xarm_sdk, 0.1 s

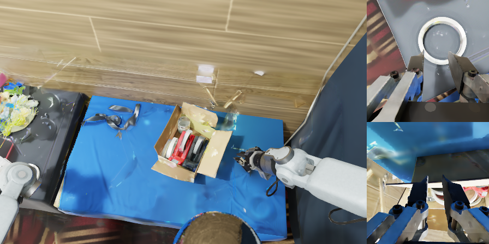R 476 -126 143, 39 40 -83, -81 57 -10, 16. L 325 661 92, 23 44 -87, 89 -46 0, 28. Camera 42 53 1181, 47 3 -88, 10 -99 2
right.set_servo_cartesian([476.1, -125.5, 142.8, -172.9, 33.5, -121.3])
right.set_gripper_position(144)
left.set_servo_cartesian([324.5, 661.2, 91.7, -180.0, -30.0, 62.5])
left.set_gripper_position(257)

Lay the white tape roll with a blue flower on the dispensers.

right.set_servo_cartesian([476.1, -125.7, 142.7, -172.9, 33.5, -121.3])
right.set_gripper_position(136)
left.set_servo_cartesian([305.7, 666.3, 86.0, -179.9, -30.0, 65.1])
left.set_gripper_position(259)
